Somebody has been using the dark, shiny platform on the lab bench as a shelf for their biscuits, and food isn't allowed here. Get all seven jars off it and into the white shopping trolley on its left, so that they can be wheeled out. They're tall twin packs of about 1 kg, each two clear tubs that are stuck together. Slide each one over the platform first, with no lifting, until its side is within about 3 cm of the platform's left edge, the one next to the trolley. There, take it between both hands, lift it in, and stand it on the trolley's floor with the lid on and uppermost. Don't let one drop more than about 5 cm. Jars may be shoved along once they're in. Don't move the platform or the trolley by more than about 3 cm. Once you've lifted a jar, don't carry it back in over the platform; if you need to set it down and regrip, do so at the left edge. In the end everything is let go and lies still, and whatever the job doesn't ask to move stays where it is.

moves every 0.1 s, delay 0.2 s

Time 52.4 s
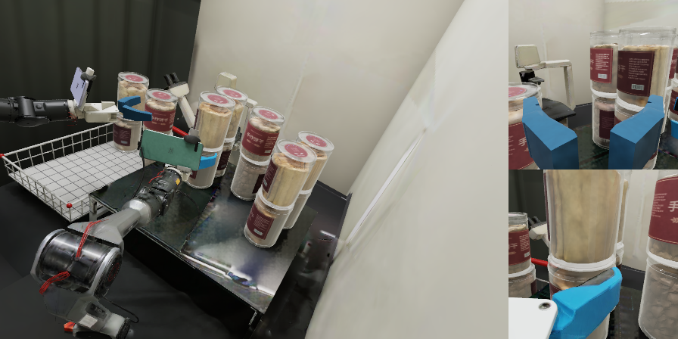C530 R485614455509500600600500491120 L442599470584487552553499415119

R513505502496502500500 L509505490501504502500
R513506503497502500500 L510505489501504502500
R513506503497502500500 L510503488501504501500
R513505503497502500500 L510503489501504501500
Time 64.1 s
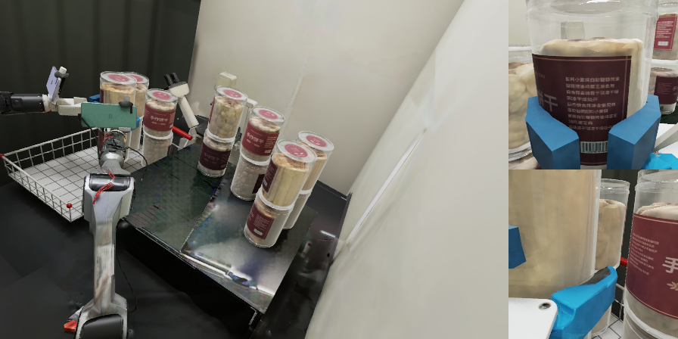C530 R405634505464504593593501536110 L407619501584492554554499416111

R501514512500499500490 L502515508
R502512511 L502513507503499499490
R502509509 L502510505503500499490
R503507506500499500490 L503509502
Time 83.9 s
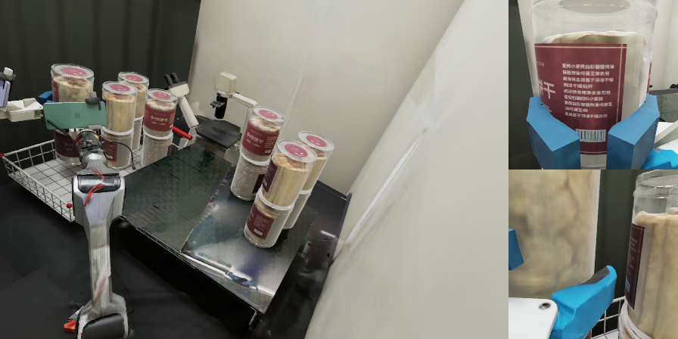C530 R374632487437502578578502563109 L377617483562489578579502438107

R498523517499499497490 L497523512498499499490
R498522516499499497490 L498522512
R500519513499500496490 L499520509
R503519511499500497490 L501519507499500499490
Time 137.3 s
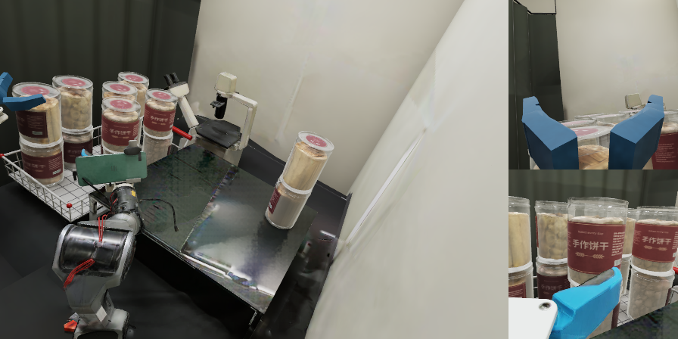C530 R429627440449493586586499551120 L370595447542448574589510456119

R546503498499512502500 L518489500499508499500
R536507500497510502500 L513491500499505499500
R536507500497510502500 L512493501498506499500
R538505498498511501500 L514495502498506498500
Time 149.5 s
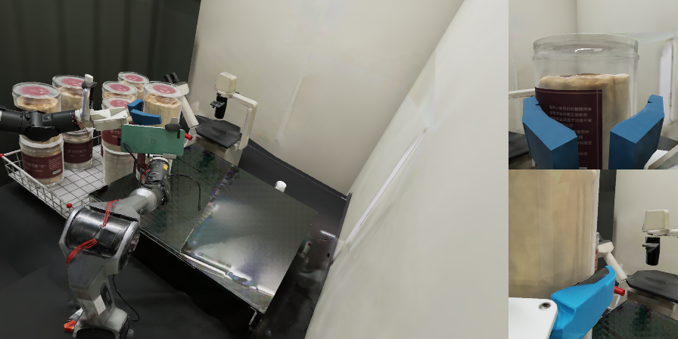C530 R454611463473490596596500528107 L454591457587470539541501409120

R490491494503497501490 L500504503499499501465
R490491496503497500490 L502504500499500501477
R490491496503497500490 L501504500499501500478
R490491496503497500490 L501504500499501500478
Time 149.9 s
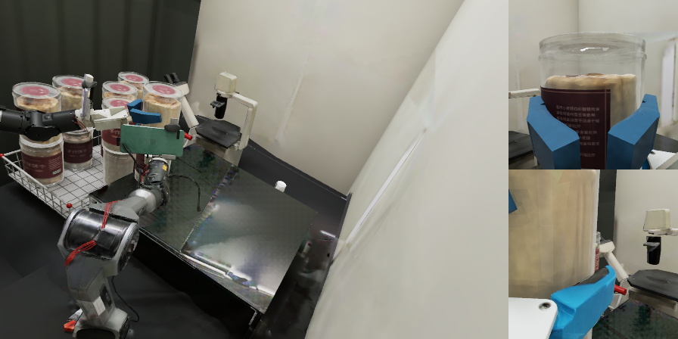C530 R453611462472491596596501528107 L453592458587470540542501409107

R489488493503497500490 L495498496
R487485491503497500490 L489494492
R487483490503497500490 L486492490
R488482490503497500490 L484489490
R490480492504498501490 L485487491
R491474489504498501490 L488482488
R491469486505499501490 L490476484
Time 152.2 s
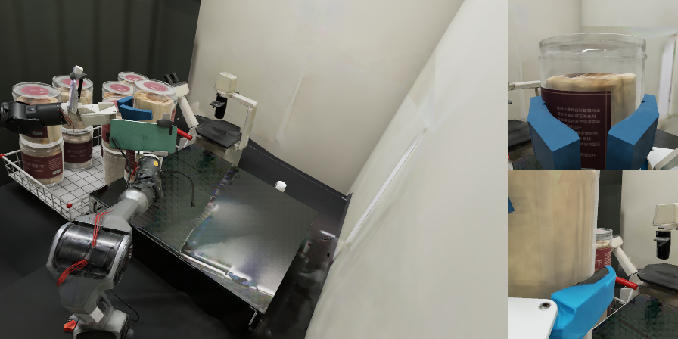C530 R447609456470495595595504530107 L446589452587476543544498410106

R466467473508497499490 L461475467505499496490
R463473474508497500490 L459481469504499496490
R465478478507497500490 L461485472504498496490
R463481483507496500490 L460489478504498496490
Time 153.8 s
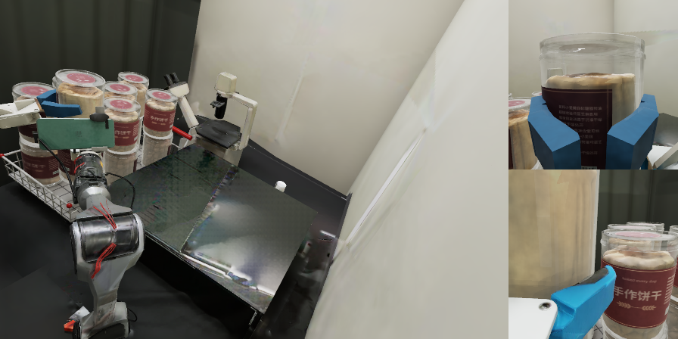C530 R400619447446494584584503554107 L401599443575473561563501423105

R504522504507500501490 L499528498503499496490
R507514503508501501490 L501520496504500496490
R509508502508501500490 L502514495504501495490
R509502502509501500490 L502507495504500495490
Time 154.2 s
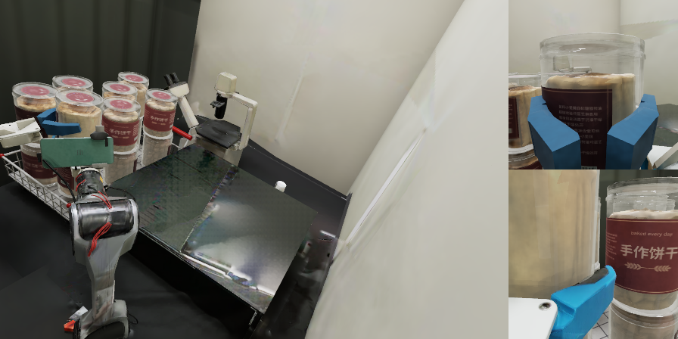C530 R401634448446496584584504555107 L402613443574474562564500423105

R509498502509501501490 L502503495504500496490
R507492502508501501490 L501498496504500496490
R506490502507500501490 L500495497504500496490
R505490503507500500490 L499494497504500496490
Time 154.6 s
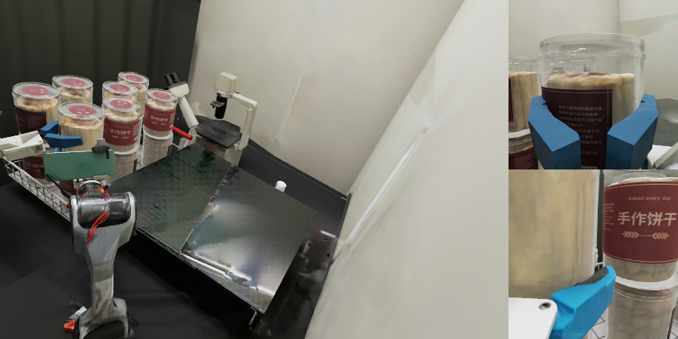C530 R402639447446495584584503554107 L403619443575473561563500423105

R505493503506500500490 L499496498503500496490
R505495502505500501490 L499498498502500497490
R505497502504501501490 L499500498501500497490
R505500502503501500490 L500503498
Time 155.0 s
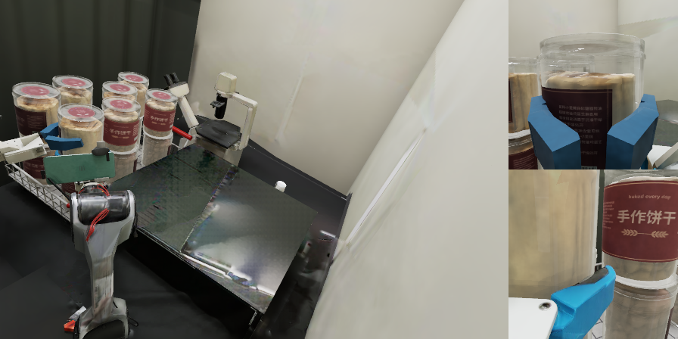C530 R402639447446493584584501555107 L403619442574471561564501423105

R505502503 L500504499
R505502503 L500504499
R505502504 L500504500
R506502504 L501504500
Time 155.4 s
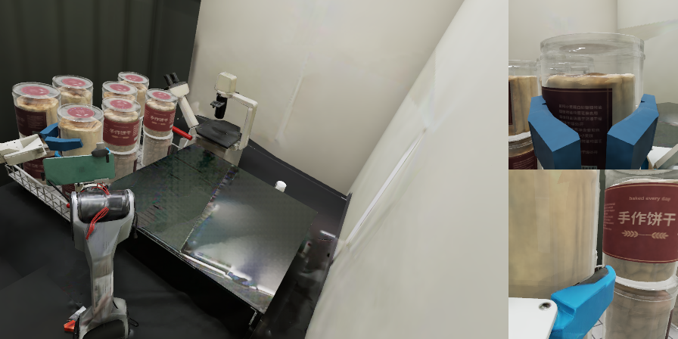C530 R402639447445492583584501555107 L403619442573469560564502423105

R506502504 L501504500
R506502504 L501504500
R506502504 L501504501
R505502503 L501504501
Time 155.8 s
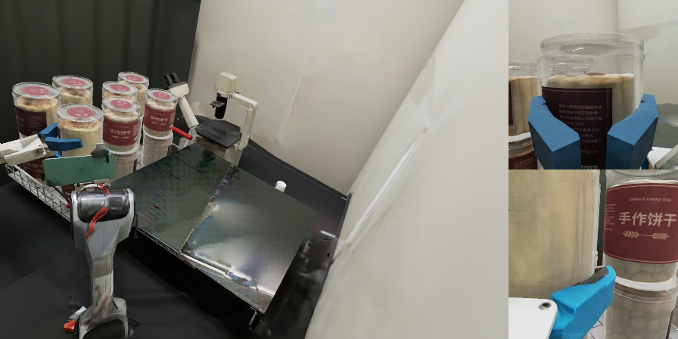C530 R402639447445491583584500555107 L402619442573468560564502423105

R504502503 L501503500
R504502503 L501503500
R504502502 L501503500
R503502502 L501503499
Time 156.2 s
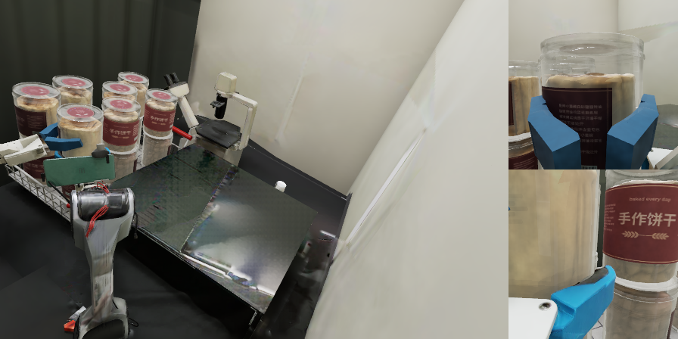C530 R402639447445490583583501555107 L402619442573468561564501424105

R503502502 L501503499
R503502502 L501503499
R503502502 L501503499
R503502502 L501503499
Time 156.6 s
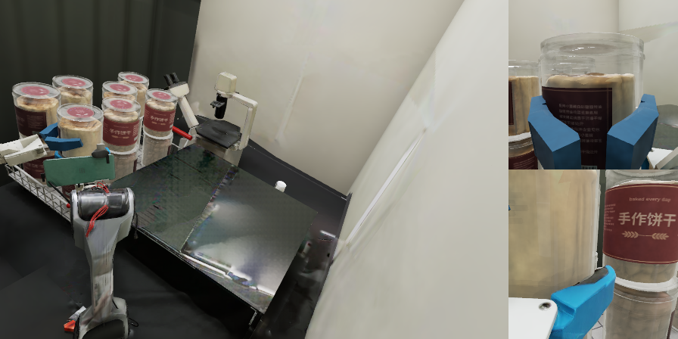C530 R402639447445490583583501555107 L402619442573468561564501424105

R503502502 L501503499
R503501502 L501503499
R502501501 L501503499
R502502501 L501503499
R502501501 L501502499
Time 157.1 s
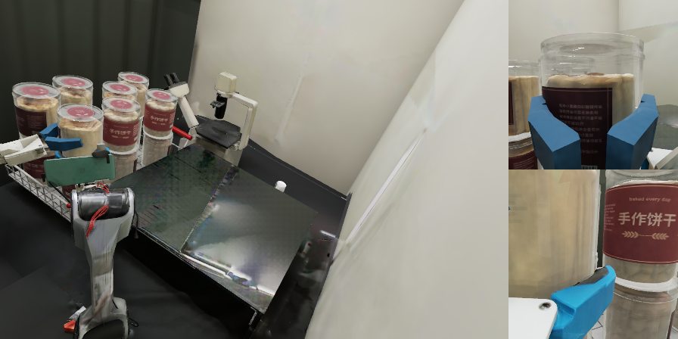C530 R402639447445490583583500555107 L402619442573468561564501423104

R501501501 L501502499
R501502501 L501502500
R501501501 L501502499
R501501501 L501502499
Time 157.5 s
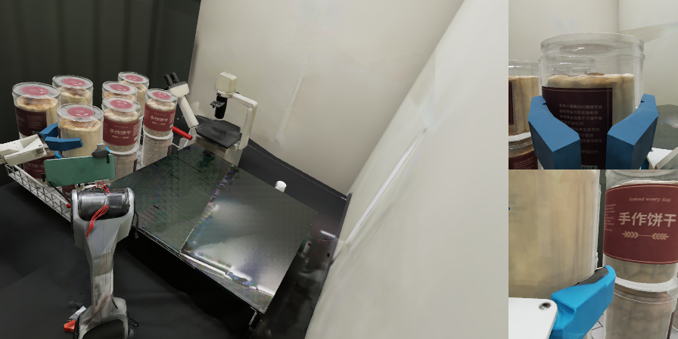C530 R402639447445490583583500555107 L402619442573468561564501424104

R501501501 L501502499
R501505498499500499490 L501502502
R500508495498500499490 L500501505499499500490
R500507496498500499515 L500501505499499500517
R500507496498500499515 L500501504499499500517
R499507496498499499511 L499501505500498501512
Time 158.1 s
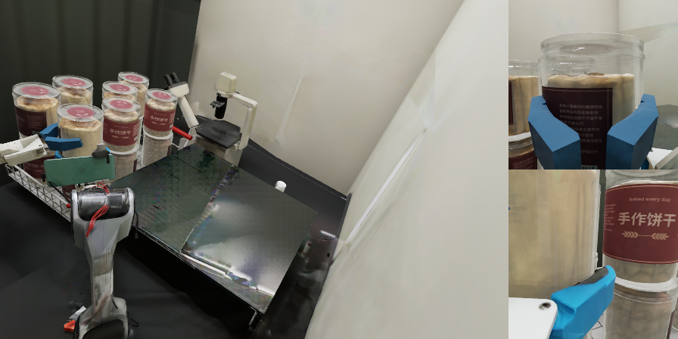C530 R403639447445490583584500555109 L403619442573468560564499423107

R494511494495498501500 L498499505505496504500
R494511494495498502500 L497498505506495505500
R494511494495497502500 L497498506506495505500
R496509492495497502500 L496496504506496504500
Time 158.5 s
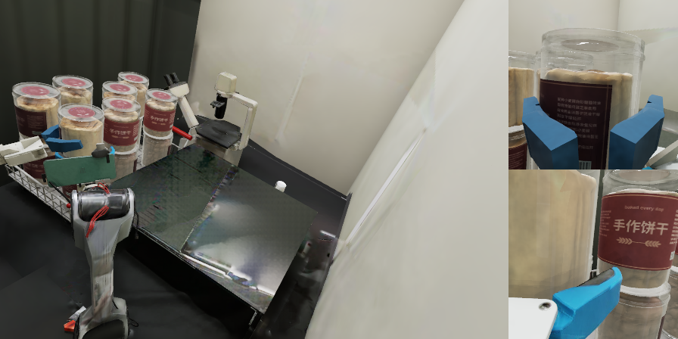C530 R404638448447489584585497553120 L403620442573469560562495422119

R498506489495498501500 L496494502504497503500
R503505485495498499500 L492487494505500500500
R507507481494499498500 L487479488506501499500
R511508477495499498500 L483470481510502495500
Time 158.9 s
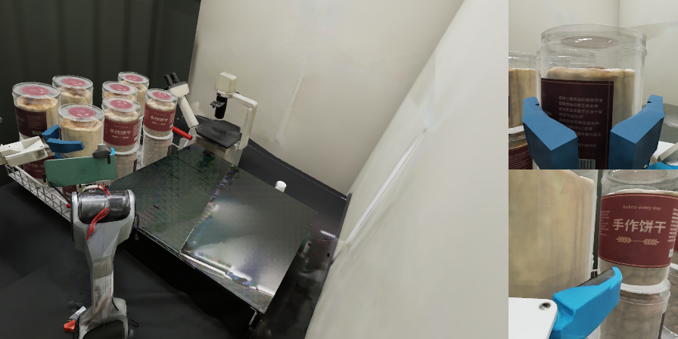C530 R405637445447489584584499554120 L403620442574470561563497422119

R513508474495499498500 L483464476513503494500
R510509480496499499500 L487470480512502494500
R509507478497499499500 L488471482510502493500
R510506477498499500500 L489471484509503491500
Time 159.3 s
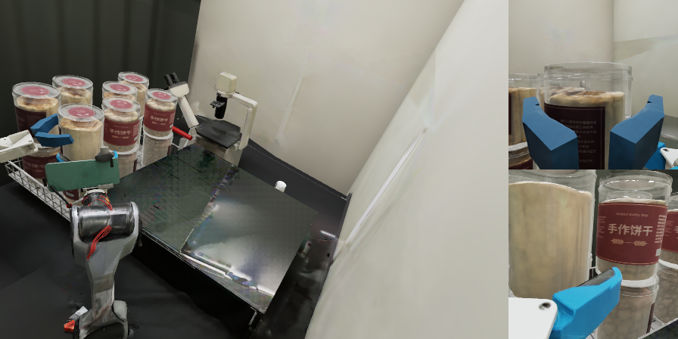C530 R411635438448491585585499553120 L398611436573460555561501421119

R510505476499499500500 L487468485508503489500
R506506484 L489475490507501492500
R503504486 L488479492506500493500
R503501486500499501500 L488481494506499494500
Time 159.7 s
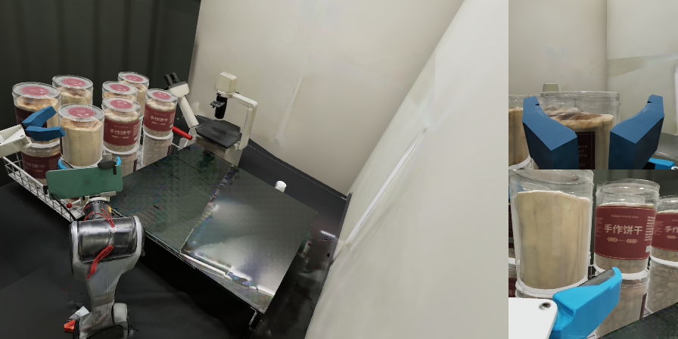C530 R415635432448491585586499552120 L396605432571451551558499419119

R502502486 L487481494507498494500
R502503488 L487483495507498495500
R501502489 L488485495506498496500
R501503490499499500500 L489487495506498496500
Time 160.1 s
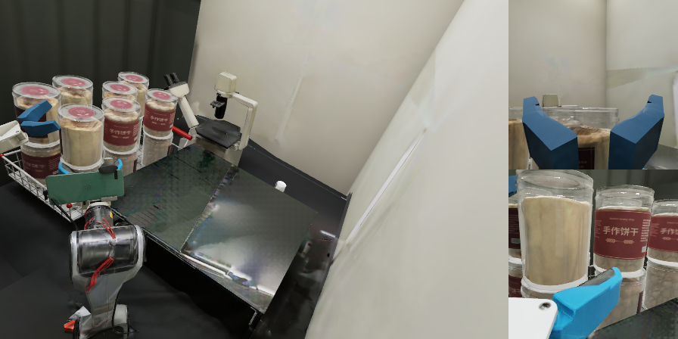C530 R417634429449489585586499552120 L394601431568446550558498419119

R501506491 L490487496506498496500
R501508491498499500500 L489487497505498496500
R500508493 L491490498504498497500
R498508496 L493494499503498499500
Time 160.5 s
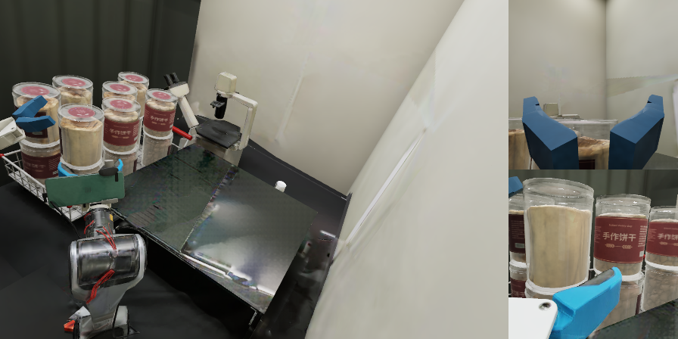C530 R418632426449487585586499551120 L392598430566442548558499419119

R497506497 L493494499503498499500
R497505498 L494494500503498499500
R497506498 L495495500503498499500
R497506498 L495495500503498499500
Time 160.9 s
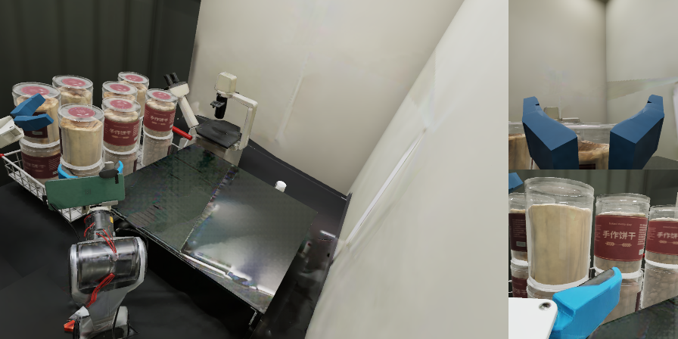C530 R419633425449487585586499551120 L392597429566441548559500419119

R497506498 L495496500
R497504499 L497497500
R498503499 L498499500
R499503500
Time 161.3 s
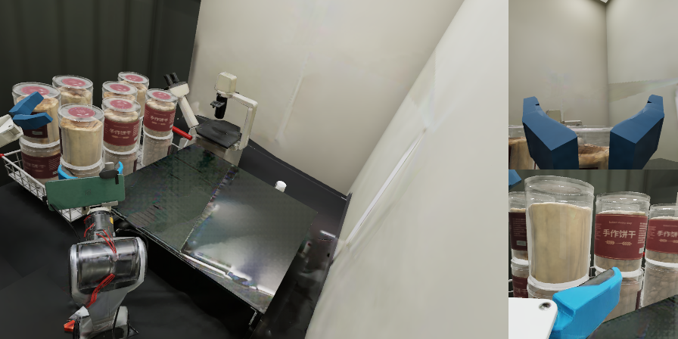C530 R419633425449488585586500552120 L391596429564440548560501420119

R499503500
R499503500
R499502500
R499502500
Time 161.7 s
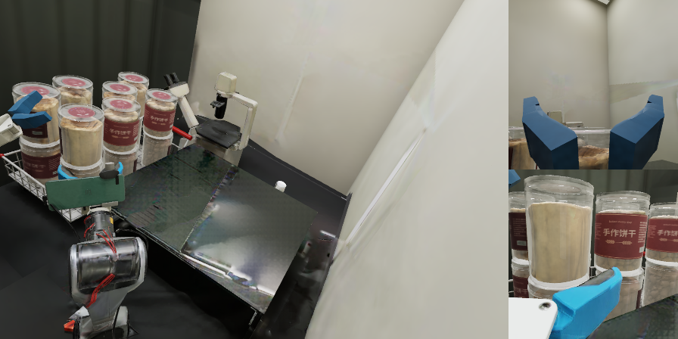C530 R419634425449488585586500552120 L390596430564440548560501420119

hold
hold
hold
hold
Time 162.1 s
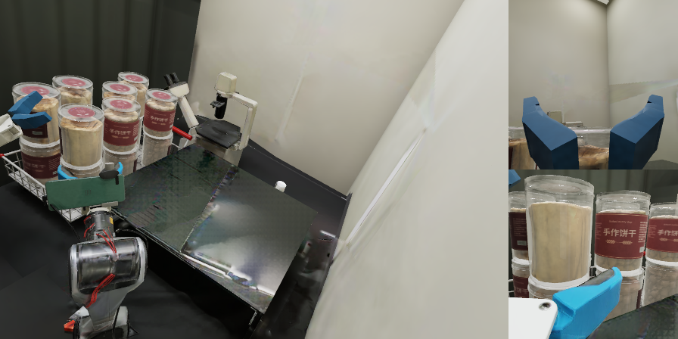C530 R419634425449488585586500552120 L390596430564440548560501420119

hold
hold
hold
hold
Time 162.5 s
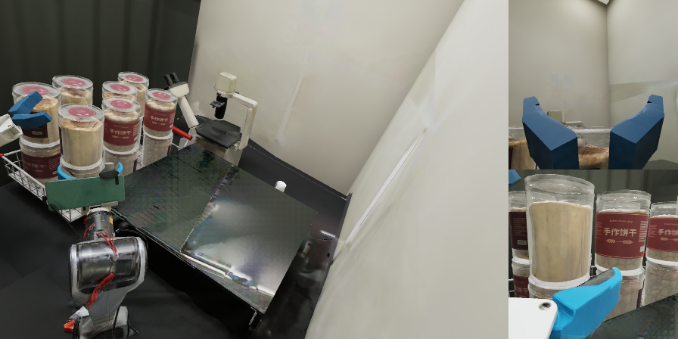C530 R418634425449488585586500552120 L390596430564440548560501420119

hold
hold
hold
hold
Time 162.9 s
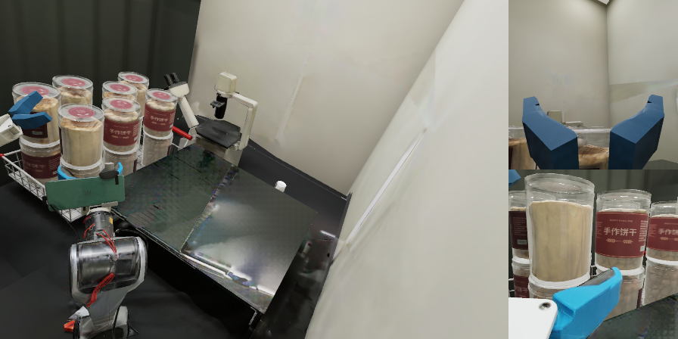C530 R418634425449488585586500552120 L390596430564440548560501420119

done
